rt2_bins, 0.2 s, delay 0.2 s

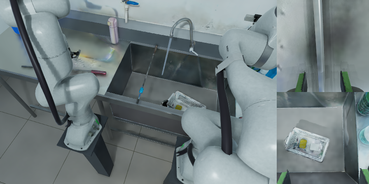R 355 -362 742, 50 0 -87, 2 -100 1, 88. L 339 593 383, 1 -1 -100, -98 -17 -1, 46. Camera -363 -107 1313, 56 16 -81, 28 -96 0

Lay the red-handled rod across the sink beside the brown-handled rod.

0 128 128 128 128 128 128 0 127 128 128 128 128 128 121
